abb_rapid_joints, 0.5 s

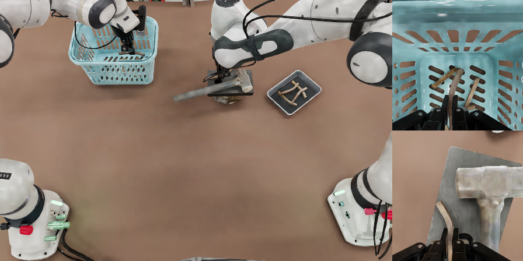R joints 33 27 9 -108 -6 135 124, 471 -104 105, 1 0 -100, -98 -22 0, 9. L joints -5 33 -23 -101 12 133 60, 602 240 109, 0 -8 -100, -100 4 0, 9. Camera -245 9 1071, 45 -1 -89, -4 -100 -1
T_ROB_R: MoveAbsJ [33.2,26.7,9.2,-107.6,-6.5,134.8,123.6], vmax, fine, tool0;
T_ROB_R: g_MoveTo 9.0;
T_ROB_L: MoveAbsJ [-5.3,33.3,-22.9,-101.3,12.1,133.2,60.2], vmax, fine, tool0;
T_ROB_L: g_MoveTo 8.9;

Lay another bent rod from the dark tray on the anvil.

T_ROB_R: g_MoveTo 0.0;
T_ROB_L: MoveAbsJ [-7.2,37.7,-20.5,-102.0,15.0,138.4,57.6], vmax, fine, tool0;
T_ROB_L: g_MoveTo 0.0;
